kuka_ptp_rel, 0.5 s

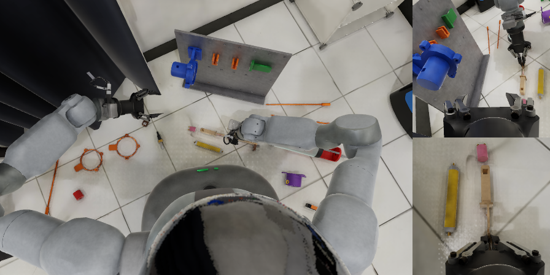R joints -9 56 -80 78 49 -32 -4, 354 -97 22, 10 25 -96, 95 -32 1, 4. L joints 14 -22 50 -90 -20 -19 34, 444 174 292, 24 -75 -62, -92 3 -39, 71. Camera 123 19 1268, 18 -1 -98, -6 -100 0

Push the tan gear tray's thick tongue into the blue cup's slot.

R: PTP_REL {A1 4.71, A2 -5.01, A3 0.91, A4 9.51, A5 1.45, A6 -5.27, A7 0.07}
R: GRIP(0.0)
L: GRIP(71.2)
